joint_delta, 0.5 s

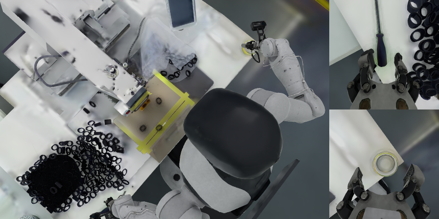R joints -132 -55 141 -102 -33 10 53, 187 -655 59, 40 -31 -86, -64 -77 -1, 120. L joints 114 -89 -122 -116 70 34 -57, 191 540 21, 25 49 -84, 89 -45 0, 54. Camera 178 111 1313, 11 -12 -99, -75 -66 0

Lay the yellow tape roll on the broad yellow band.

R505507495512495504498501 L500499499501500500501501
